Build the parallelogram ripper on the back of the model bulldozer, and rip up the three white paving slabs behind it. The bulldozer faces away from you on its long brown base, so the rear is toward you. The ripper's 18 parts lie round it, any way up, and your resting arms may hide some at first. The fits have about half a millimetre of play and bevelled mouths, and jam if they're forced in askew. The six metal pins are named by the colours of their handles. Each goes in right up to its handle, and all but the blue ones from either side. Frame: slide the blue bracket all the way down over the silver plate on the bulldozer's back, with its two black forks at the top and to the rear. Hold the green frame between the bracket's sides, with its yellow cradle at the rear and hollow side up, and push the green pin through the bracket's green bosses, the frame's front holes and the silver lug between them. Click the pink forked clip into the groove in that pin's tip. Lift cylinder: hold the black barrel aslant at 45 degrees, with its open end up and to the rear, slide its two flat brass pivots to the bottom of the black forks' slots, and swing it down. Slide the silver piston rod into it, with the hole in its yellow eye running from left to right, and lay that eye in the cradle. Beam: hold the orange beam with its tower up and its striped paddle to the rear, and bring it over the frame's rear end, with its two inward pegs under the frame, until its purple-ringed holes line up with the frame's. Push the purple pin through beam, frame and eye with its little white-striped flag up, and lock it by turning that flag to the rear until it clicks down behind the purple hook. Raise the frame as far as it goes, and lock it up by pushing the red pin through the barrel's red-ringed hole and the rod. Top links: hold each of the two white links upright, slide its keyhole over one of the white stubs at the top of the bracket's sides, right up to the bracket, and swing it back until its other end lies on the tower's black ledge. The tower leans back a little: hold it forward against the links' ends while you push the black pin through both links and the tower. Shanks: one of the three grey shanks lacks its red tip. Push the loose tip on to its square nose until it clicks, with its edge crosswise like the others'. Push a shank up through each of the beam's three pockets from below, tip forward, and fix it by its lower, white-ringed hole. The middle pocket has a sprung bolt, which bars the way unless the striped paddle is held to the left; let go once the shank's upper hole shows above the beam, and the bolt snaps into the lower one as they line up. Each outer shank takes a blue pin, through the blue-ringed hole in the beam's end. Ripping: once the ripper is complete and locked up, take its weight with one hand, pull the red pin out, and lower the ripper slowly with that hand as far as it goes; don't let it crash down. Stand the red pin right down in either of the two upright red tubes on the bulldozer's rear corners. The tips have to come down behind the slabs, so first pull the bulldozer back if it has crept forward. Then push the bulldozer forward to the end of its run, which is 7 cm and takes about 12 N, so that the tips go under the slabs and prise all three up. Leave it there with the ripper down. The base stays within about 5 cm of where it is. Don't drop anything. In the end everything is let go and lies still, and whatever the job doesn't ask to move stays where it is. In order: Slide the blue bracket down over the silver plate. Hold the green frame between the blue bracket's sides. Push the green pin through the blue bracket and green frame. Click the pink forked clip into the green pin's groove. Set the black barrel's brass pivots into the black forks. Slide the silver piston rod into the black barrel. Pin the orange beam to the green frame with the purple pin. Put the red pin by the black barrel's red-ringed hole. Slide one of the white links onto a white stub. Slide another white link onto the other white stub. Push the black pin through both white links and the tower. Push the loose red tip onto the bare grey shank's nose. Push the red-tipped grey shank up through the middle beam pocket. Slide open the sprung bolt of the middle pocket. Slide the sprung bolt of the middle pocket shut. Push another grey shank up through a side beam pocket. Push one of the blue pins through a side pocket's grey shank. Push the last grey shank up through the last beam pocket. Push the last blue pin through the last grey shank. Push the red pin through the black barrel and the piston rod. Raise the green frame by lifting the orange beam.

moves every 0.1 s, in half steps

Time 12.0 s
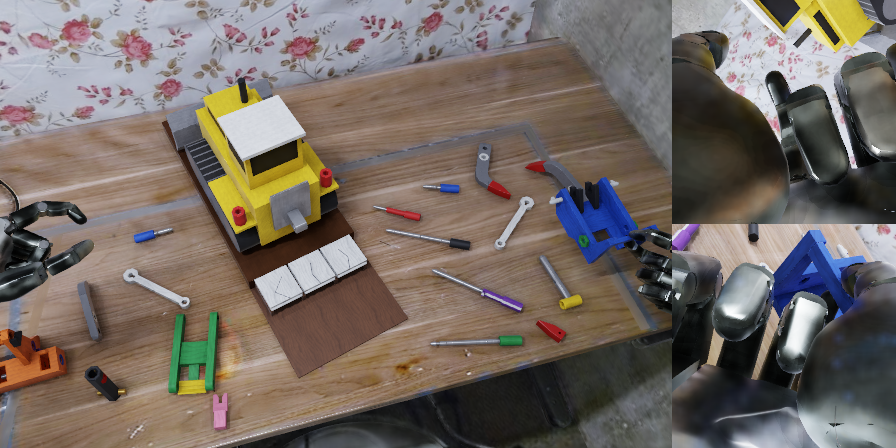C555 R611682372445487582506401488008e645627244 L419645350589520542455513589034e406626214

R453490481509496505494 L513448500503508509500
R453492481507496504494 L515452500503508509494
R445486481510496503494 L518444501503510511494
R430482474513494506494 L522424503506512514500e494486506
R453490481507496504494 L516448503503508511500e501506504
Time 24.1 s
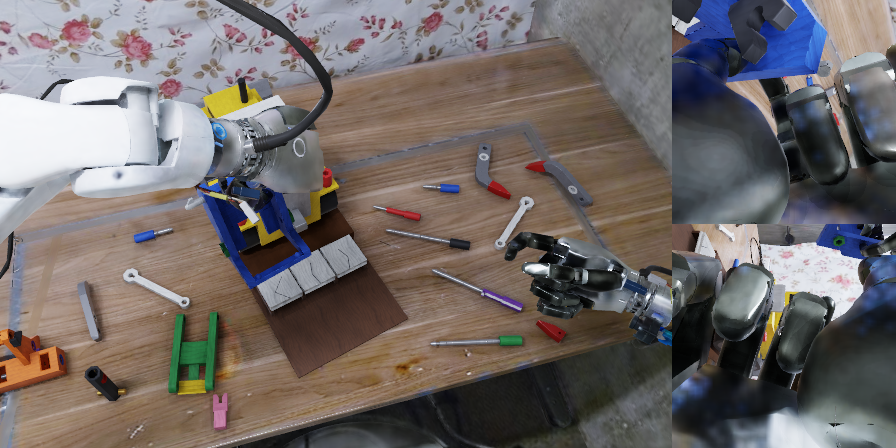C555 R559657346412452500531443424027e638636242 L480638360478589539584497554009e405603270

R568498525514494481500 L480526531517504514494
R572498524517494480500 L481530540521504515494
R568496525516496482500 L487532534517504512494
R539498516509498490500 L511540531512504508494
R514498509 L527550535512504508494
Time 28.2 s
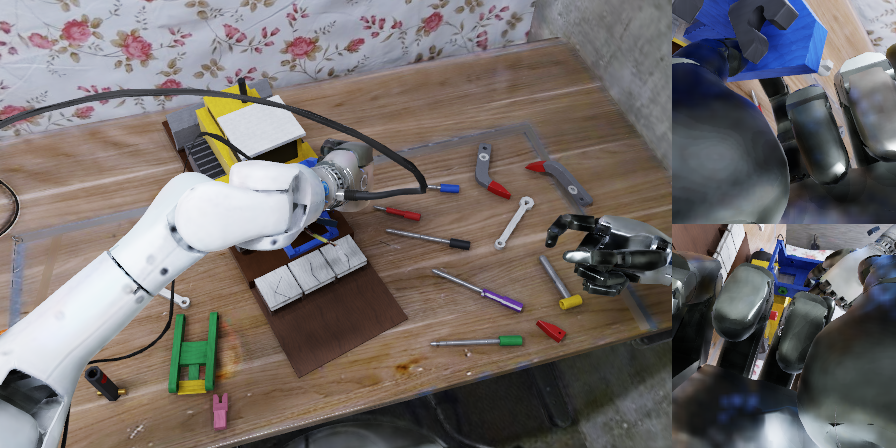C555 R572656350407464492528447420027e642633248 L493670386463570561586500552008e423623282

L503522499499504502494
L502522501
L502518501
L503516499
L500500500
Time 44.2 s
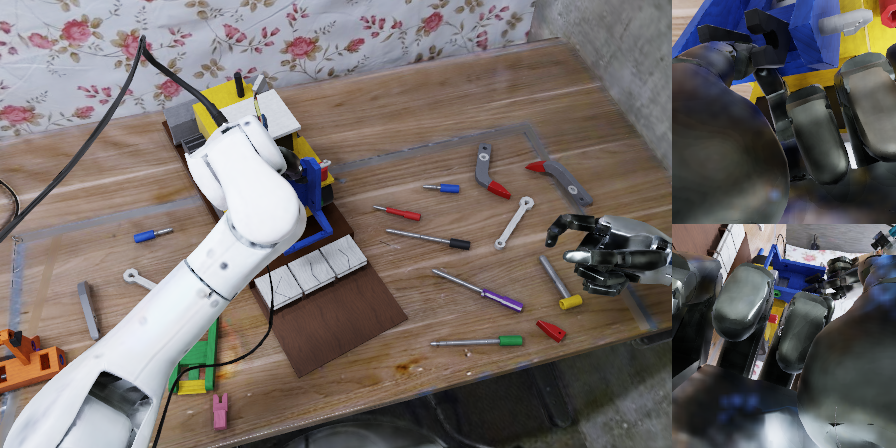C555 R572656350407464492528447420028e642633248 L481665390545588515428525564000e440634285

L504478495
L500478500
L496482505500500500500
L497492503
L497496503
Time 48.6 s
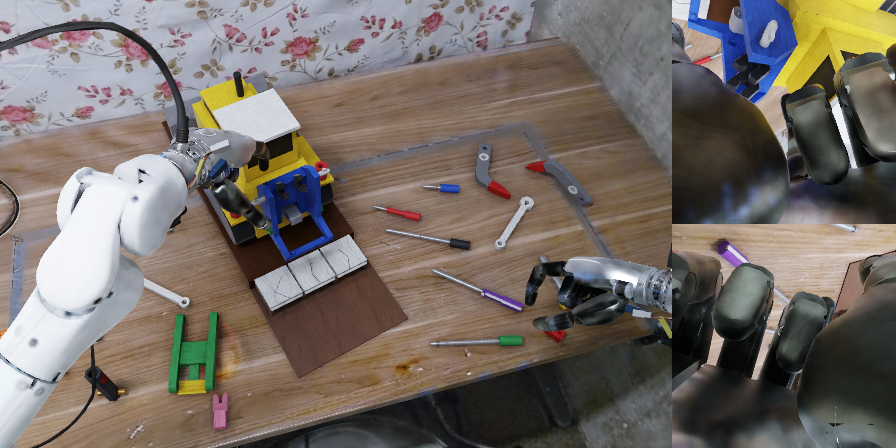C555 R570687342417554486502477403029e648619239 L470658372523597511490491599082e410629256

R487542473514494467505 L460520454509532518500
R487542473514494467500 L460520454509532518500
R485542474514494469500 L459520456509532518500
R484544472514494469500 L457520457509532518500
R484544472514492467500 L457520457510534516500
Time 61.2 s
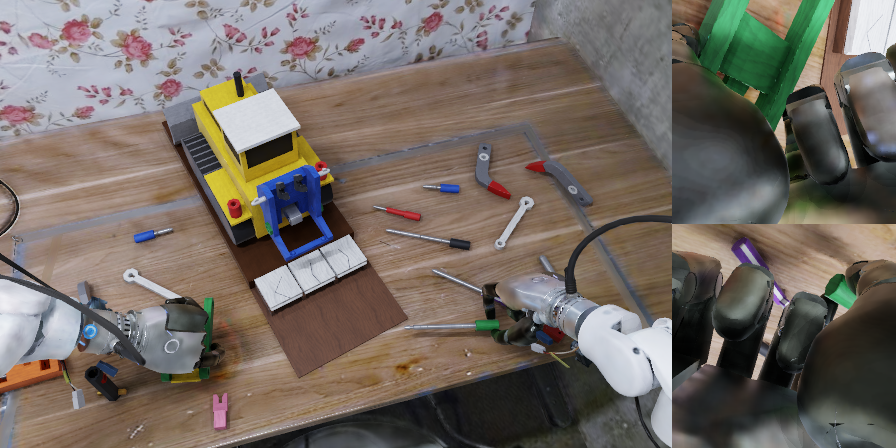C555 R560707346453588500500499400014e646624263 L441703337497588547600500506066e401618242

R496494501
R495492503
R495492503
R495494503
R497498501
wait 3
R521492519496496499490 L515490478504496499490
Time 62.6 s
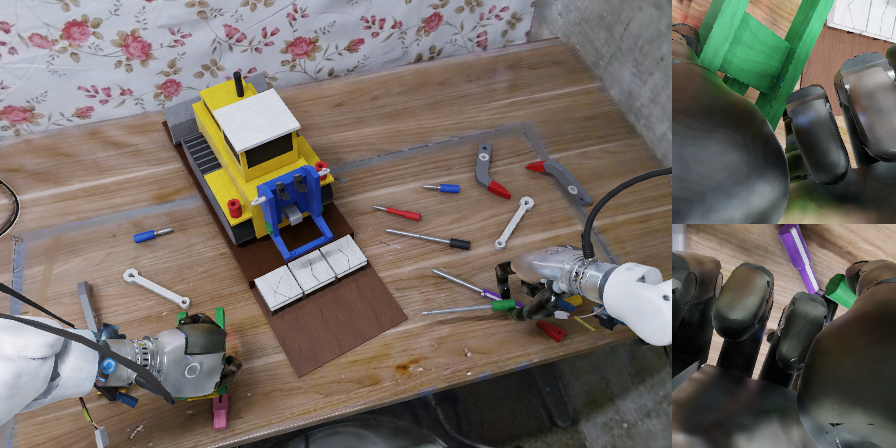C555 R567704355453588489509493401014e648619266 L450698329492584553599501514066e398612231

R513478588494488498490 L572480478510490501490
R497476591495488496490e481508576 L572486497508490500490e509524486
R482482585495488496490e474520578 L571492514506490500490e516552503
R467480586496490501490 L574492525507488498490
R478480564500494500490 L550494515505492497490
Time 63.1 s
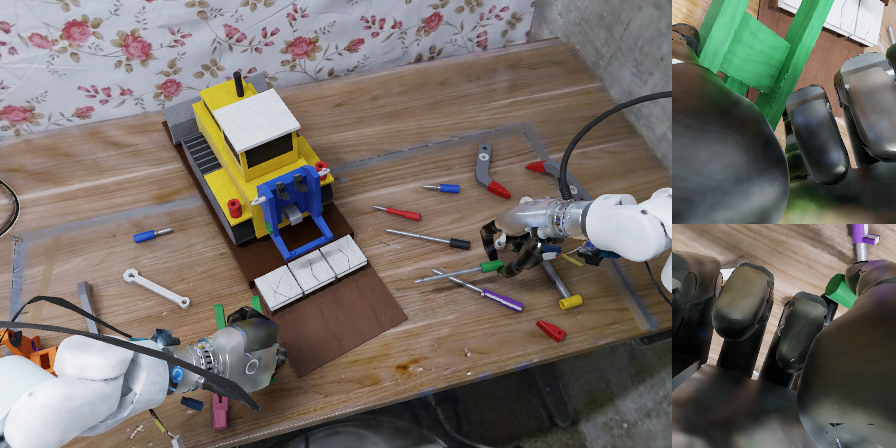C555 R564701372456587479519486403014e643620284 L466695332485580558597501524066e401618230

R479480562500494500490 L550494515504494499490
R470488562494490500490e458544556 L555496525504490501490
R466484577494490500490e446554567 L577490530505490497490
R467480561499494504490 L552492520505494497490
R467478559499494504490 L550494522503494499490e528548523
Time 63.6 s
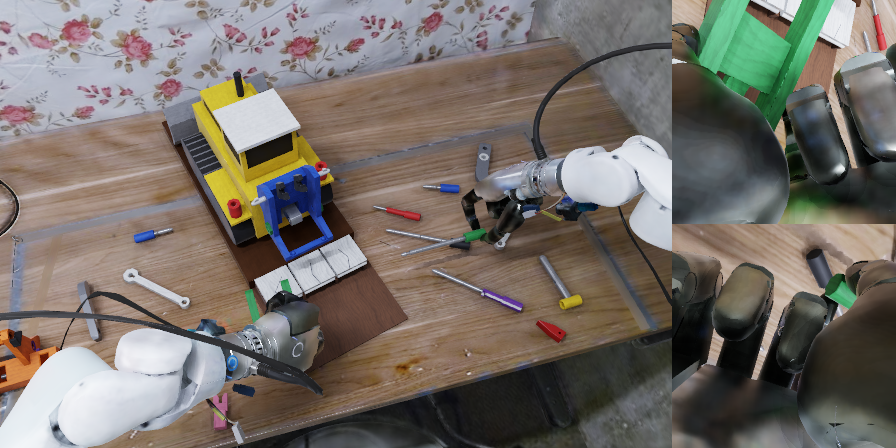C555 R558699385459587472526482405014e634627296 L478693338480578560595501532066e406629236

R468488561494490500490 L554496529502488501490e539558535
R460486576494490500490 L572490537505488497490
R470482558497494501490 L547494523503494497490
R465480552497494501490 L534498531501494498490
R462486555494490500490 L526500552501488503490
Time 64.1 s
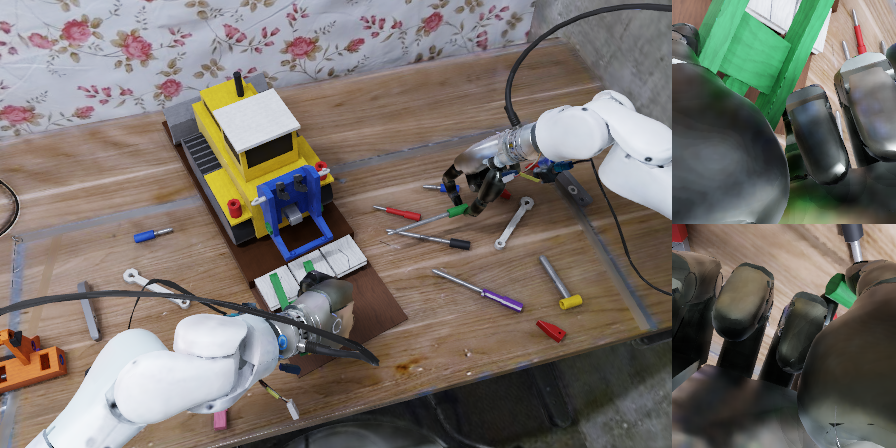C555 R551698397463586464533476409014e622630310 L489692346474576560591500540066e414640245

R450482566491488501490 L539494564502488501490
R464480550496494501490 L530496539501494498490
R454476540497494501490 L514498544501494498490
R442482532494490500490 L502502561502492501490
R433480534491490501490 L501498571502492501490
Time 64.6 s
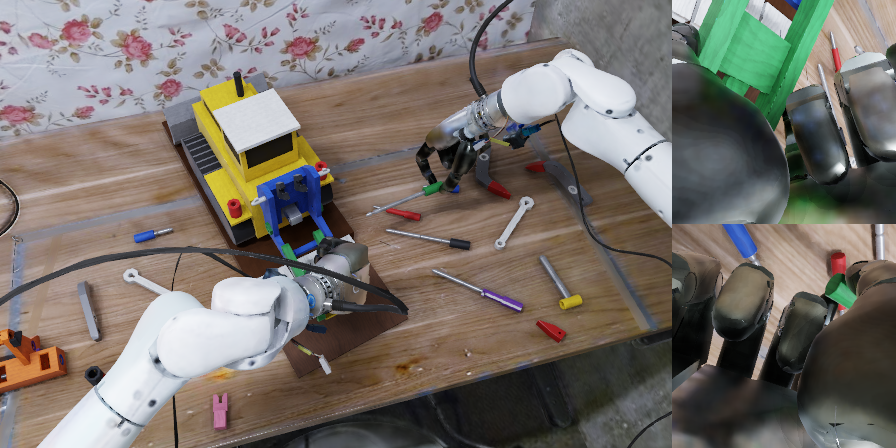C555 R541695407466583456540471413014e607627324 L493691360470575559588499547066e422644255

R450478526496494501490 L502498549500494500490
R457480516497496501490 L499500523
R460486507498494499490 L501504504
R461490503496494499490 L501504498
R468490503 L501504498
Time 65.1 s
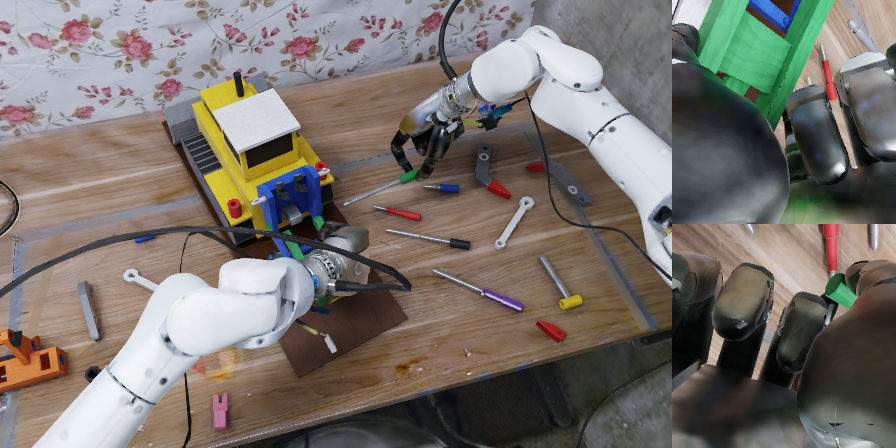C555 R531691410468582453543468415014e596623330 L493691364468575558587499548066e425644260

R474492502497498501490
R479494500
R484496499498498499490
R484498499e486484512
R483498501498496499490e486482512
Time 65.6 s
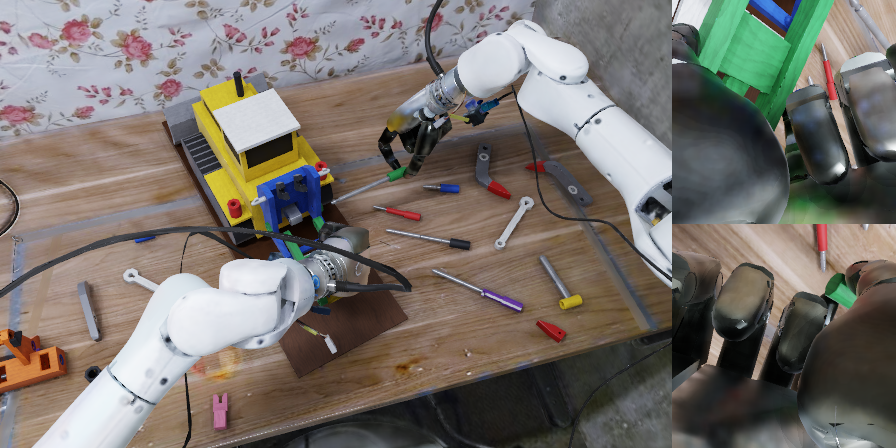C555 R526690410469582451545468417014e592621332 L493691364468575558588499548066e425644260

R489496503
R492496504
R494498500
hold
hold
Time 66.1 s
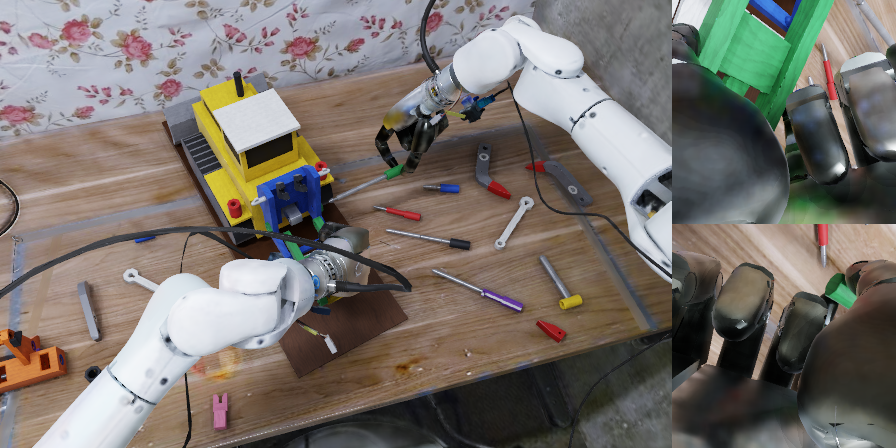C555 R525689411469582451545467417014e591620333 L493691364468575558588499548066e425644260

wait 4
L498500506
L496500511501500503490
L497498510
L501496504
hold
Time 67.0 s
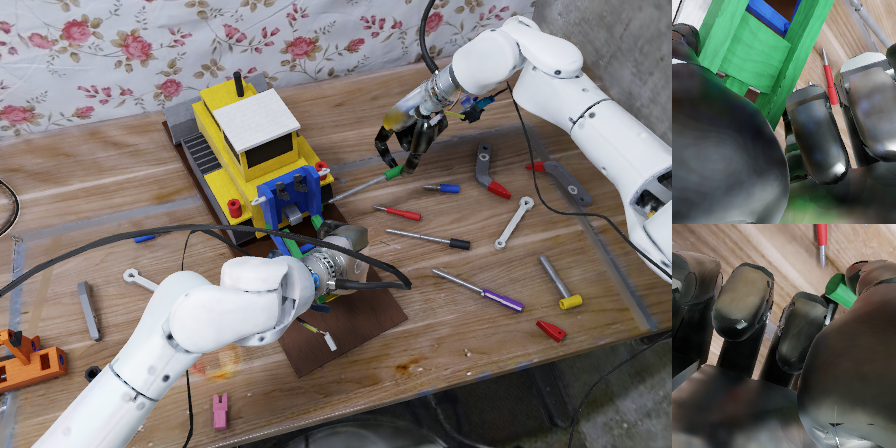C555 R525690411469582451545467417014e591620333 L493691365467574558587500549066e425644261

hold
hold
hold
hold
L503498499
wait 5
L498500506
L495500511
L492502512
L490502512
L490502514
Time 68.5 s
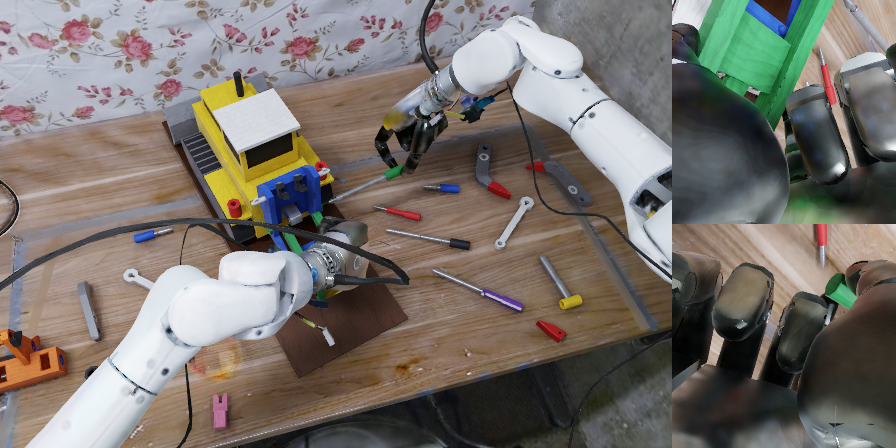C555 R525690411469582451545467417014e591620333 L493691367469575558588500548066e425643262

L487502515
L486502519
L483502520
L500500500500500500490
L500500500
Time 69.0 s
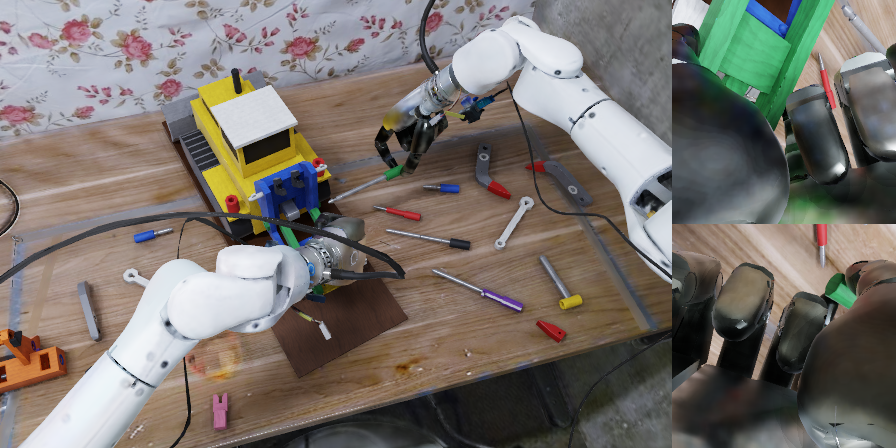C555 R525690411469582451545467417014e591620333 L492691369469575559588500548066e425643263

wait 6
L501500498
L504500495
L500498494
L496496492500498500490
L493498496
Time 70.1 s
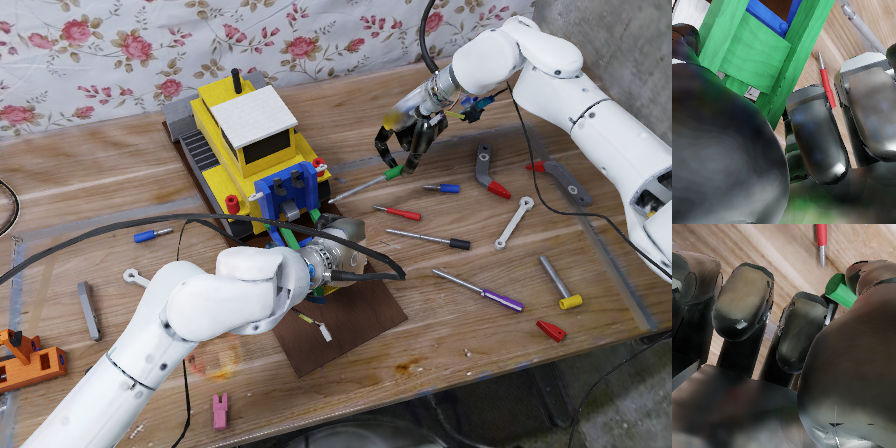C555 R525690411469582451545467417013e591620333 L492691368468575558588500548066e425643262

L497500497
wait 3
L496500505
L493502510
L493500510
L495500511
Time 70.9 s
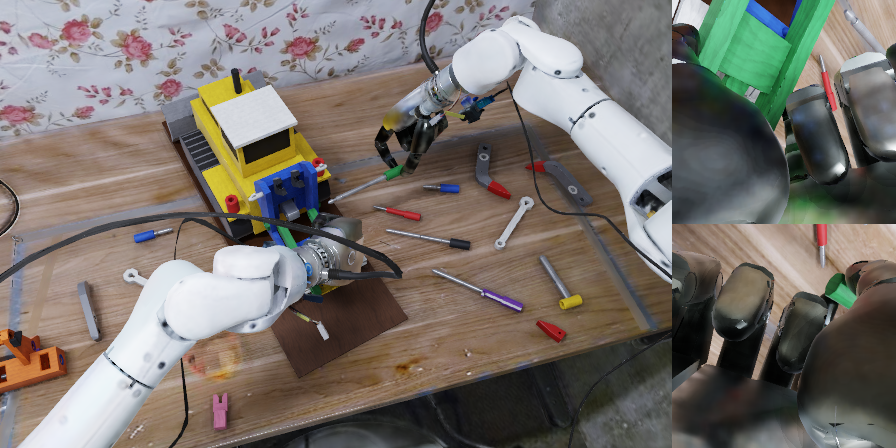C555 R525690411469582451545467417013e591620333 L491691369468575558588500548066e425643262

L491500514
L500500500
L500500500
hold
hold
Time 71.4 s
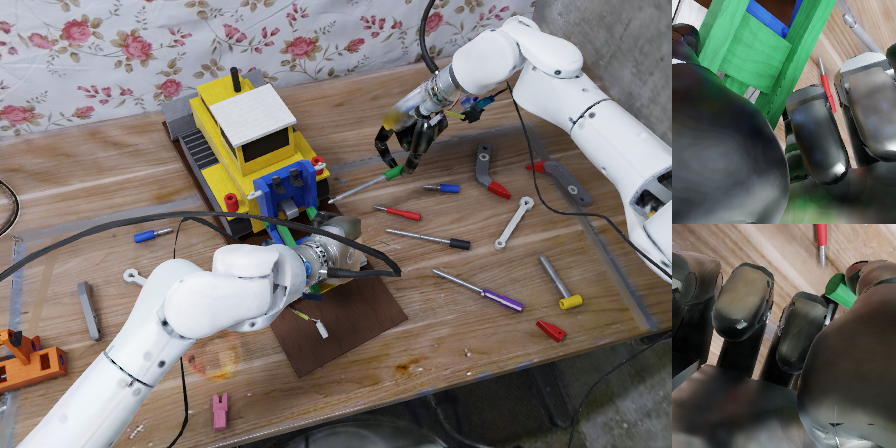C555 R525690411469582451545467417013e591620333 L491691369468575558588500548066e425642263

hold
L501502498
L504500495
L502496494496500499490
L501492496494502498490
L497492503
L496494505
hold
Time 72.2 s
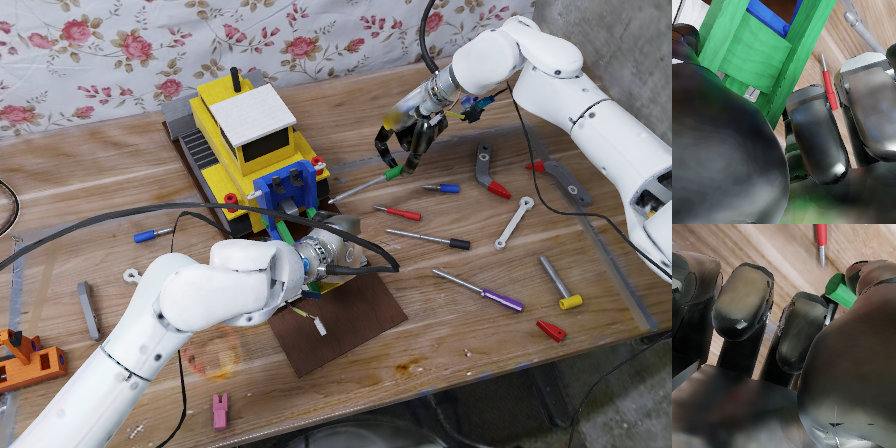C555 R525690411469582451545467417013e591620333 L491691369469576557588500548066e425642264

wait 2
L498498506
L495500511
L495500511
L493500510
L500500500
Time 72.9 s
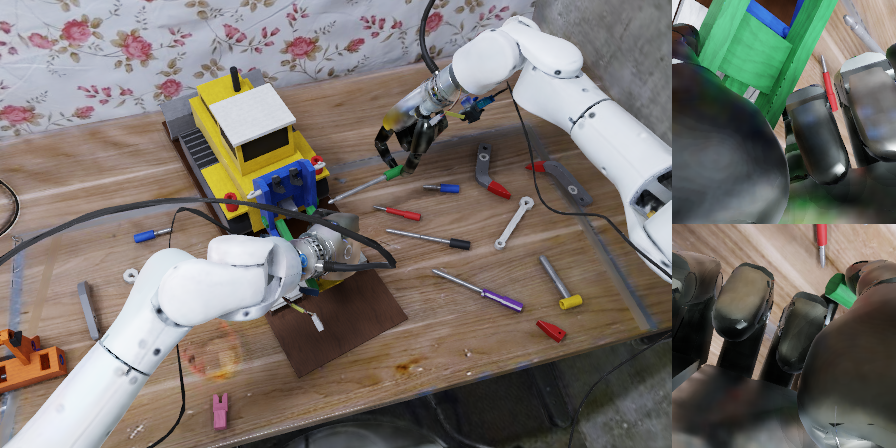C555 R525690411469582451545467417013e591620333 L490691370469577556588500547066e425641264

L500500500
hold
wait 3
L503500497
L504500493
L506502495496500499490
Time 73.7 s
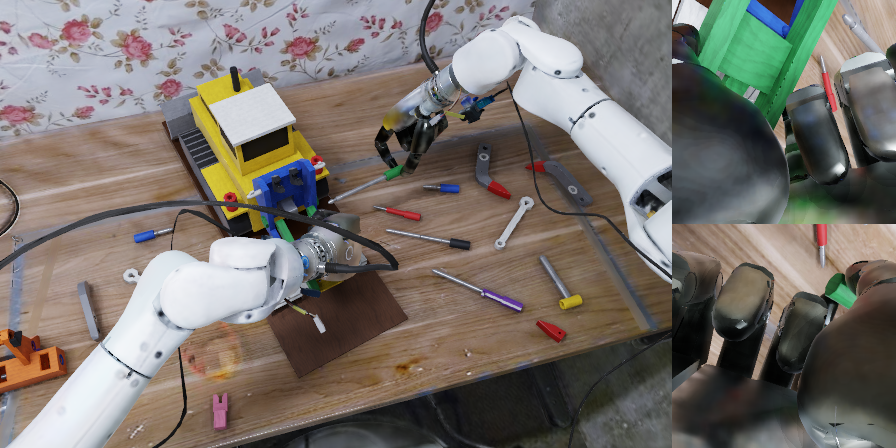C555 R525690411469582451545467417013e591620333 L491691369469577556588500548066e425642264

L504504499494500498490
hold
L497498503
hold
hold
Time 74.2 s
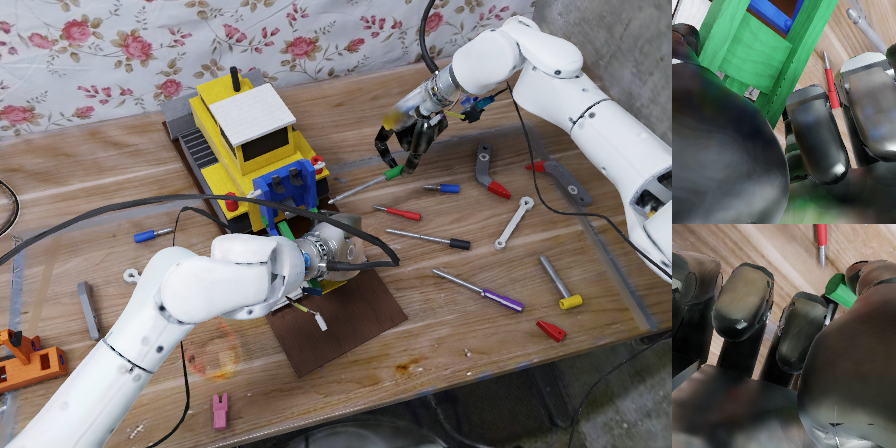C555 R525690411469582451545467417013e591620333 L491691369470578555588501548066e425641265

hold
L494500506
L493502510
L495502511
L493502510
L489500515
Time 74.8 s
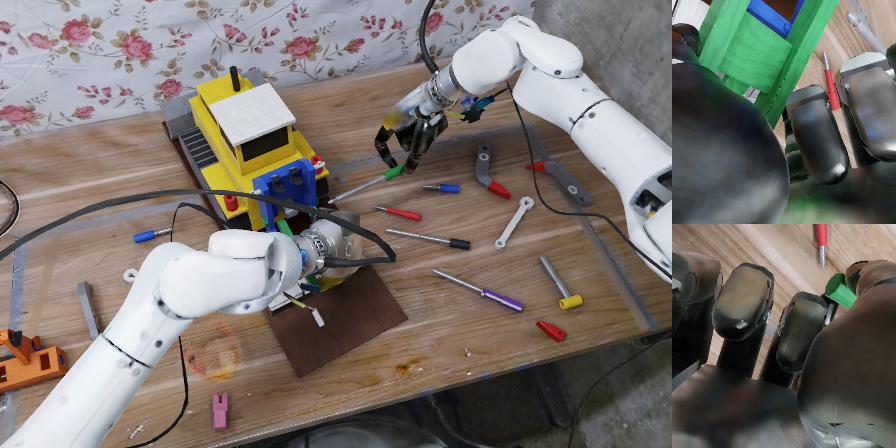C555 R525690411469582451545467417013e591620333 L491692371470578555588501547066e425641266

L489500515
L487500515
L486500517
L487500515
L490500514
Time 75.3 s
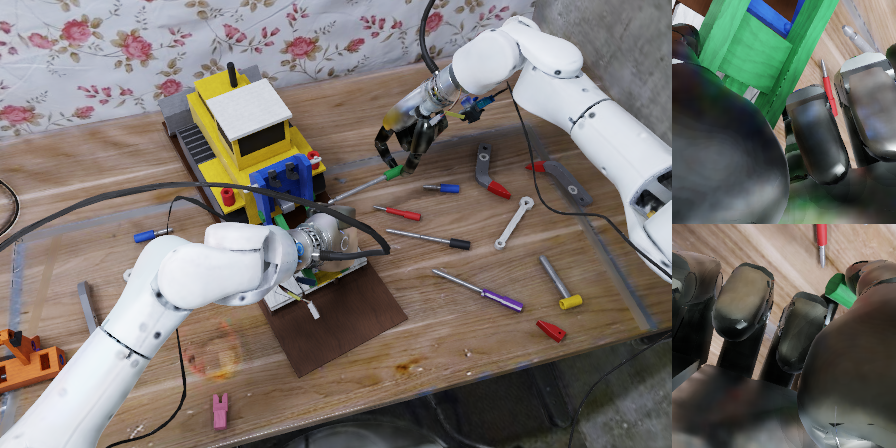C555 R525690411469582451545467417013e591620333 L489692373470578555588501547066e425640267

L490500514
L491500510
L492500506
L492500504
L492500504
L494500505
L494500505
L494498505
L494498505
L494498505
L495498503
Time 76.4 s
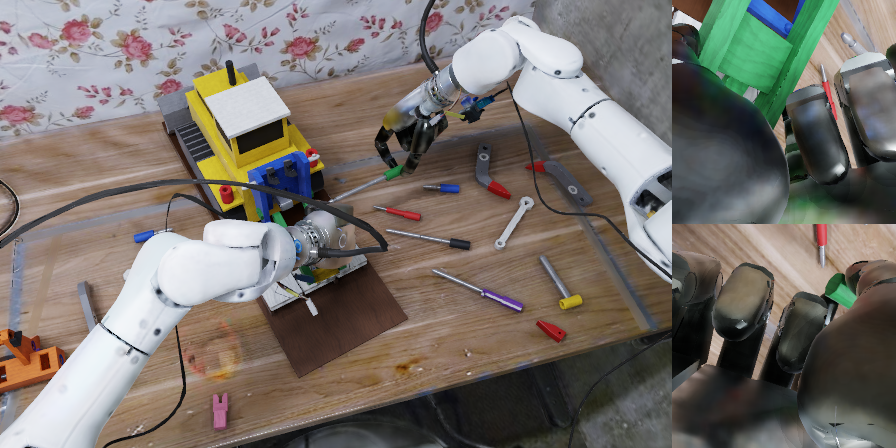C555 R525690411469582451545467417013e591620333 L489692374470578555588501547066e426640268

L497498501
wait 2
L498498499
L501498496
L499494496498498499490
L500490494
L502488494
